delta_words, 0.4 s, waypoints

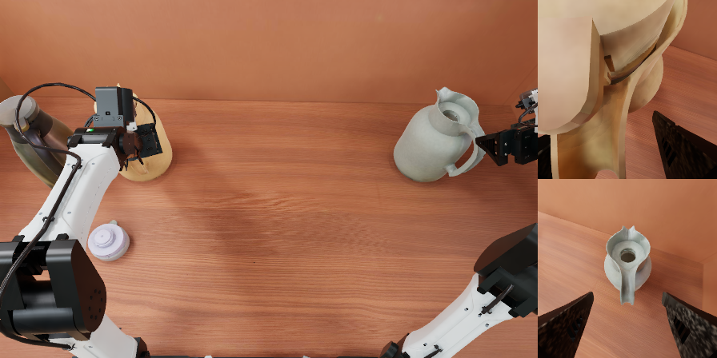R 495 569 437, -27 68 68, 93 0 37, 93. L -290 659 464, -17 81 57, 95 -2 31, 68. Camera 840, 2 87 50, 100 -2 0

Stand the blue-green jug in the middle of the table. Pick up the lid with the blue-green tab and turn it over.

R right 0 tipaway 0 open 1 L right 4 up 44 near 45 tipnear 1 ccw 6 open 1
